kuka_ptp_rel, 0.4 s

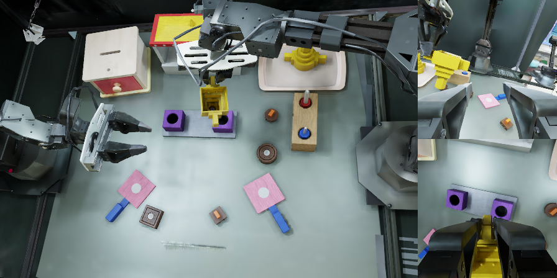R joints -19 4 3 -1 66 65, 134 -49 194, 9 26 -96, 14 -96 -25, 12. L joints -2 -13 66 -2 -53 -13, -7 80 210, -1 -100 0, -97 1 26, 41. Camera -241 -192 854, 33 20 -92, 7 -98 -18

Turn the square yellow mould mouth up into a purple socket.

R: PTP_REL {A1 -1.35, A2 10.91, A3 -7.03, A4 0.34, A5 8.41, A6 5.05}
R: GRIP(0.0)
